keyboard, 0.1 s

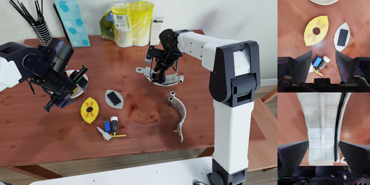R 74 547 502, -35 93 15, -21 8 -98, 62. L -208 448 319, 10 95 30, 64 -30 71, 42. Camera 623, 0 80 60, 100 0 0

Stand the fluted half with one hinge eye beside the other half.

R> a8 r3 s10 i2 q2 x41 L> d2 r2 w2 k2 q1 l1 x21
